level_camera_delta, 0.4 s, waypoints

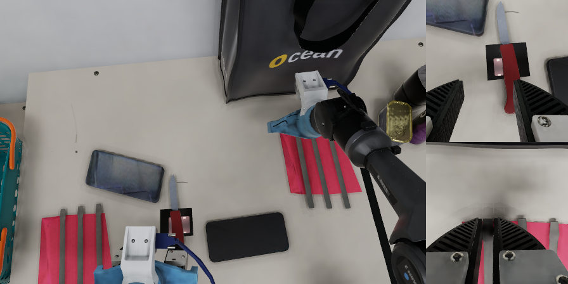R 185 704 283, -4 95 32, 99 0 12, 11. L -110 660 21, 1 85 53, 100 0 -2, 51. Camera 733, -1 94 33, 100 1 0

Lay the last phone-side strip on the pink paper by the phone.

R502508494497501500495 L494498501500497501501
